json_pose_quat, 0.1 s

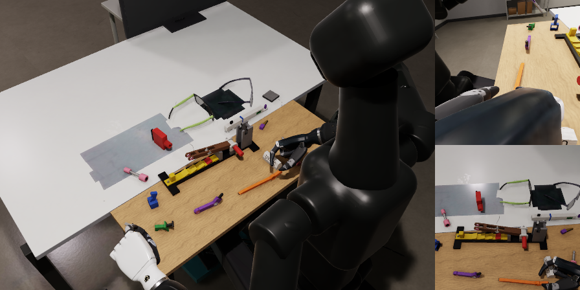R 290 -73 59, -18 90 -40, 98 15 -11, 23, tips -31 86 170, -32 133 176, -33 99 117, -52 101 114, -69 103 109. L 277 396 163, 78 -40 -49, 63 45 64, 15, tips -7 92 172, -7 131 183, 6 98 122, 25 101 123, 44 103 122. Camera -267 552 1054, 55 -39 -74, -58 -81 0
{"right": {"position": [0.290, -0.073, 0.059], "rotation": [0.444, -0.569, -0.615, -0.319], "gripper": 0.023, "thumb": [-0.031, 0.086, 0.170], "index": [-0.032, 0.133, 0.176], "middle": [-0.033, 0.099, 0.117], "ring": [-0.052, 0.101, 0.114], "little": [-0.069, 0.103, 0.109]}, "left": {"position": [0.277, 0.396, 0.163], "rotation": [0.500, 0.519, 0.688, 0.086], "gripper": 0.015, "thumb": [-0.007, 0.092, 0.172], "index": [-0.007, 0.131, 0.183], "middle": [0.006, 0.098, 0.122], "ring": [0.025, 0.101, 0.123], "little": [0.044, 0.103, 0.122]}}

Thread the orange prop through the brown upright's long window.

{"right": {"position": [0.293, -0.096, 0.047], "rotation": [0.412, -0.601, -0.618, -0.296], "gripper": 0.030}, "left": {"rotation": [0.499, 0.519, 0.688, 0.086], "gripper": 0.000, "index": [-0.007, 0.130, 0.183]}}
